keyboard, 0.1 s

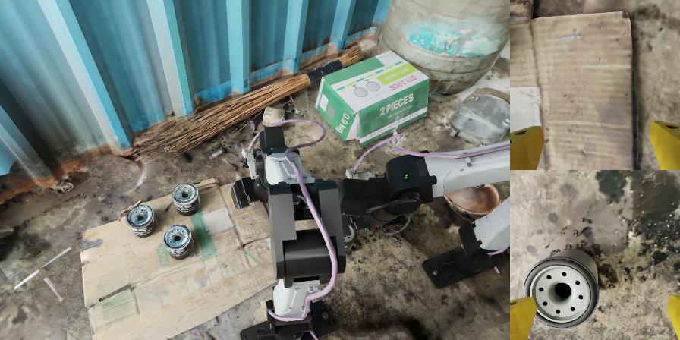R 241 741 398, -6 96 28, 97 -1 24, 94. L 1 788 491, -28 93 24, 92 18 35, 74. Camera 842, 0 81 59, 100 0 0

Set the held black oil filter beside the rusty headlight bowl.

R> a3 s1 L> f2 x1
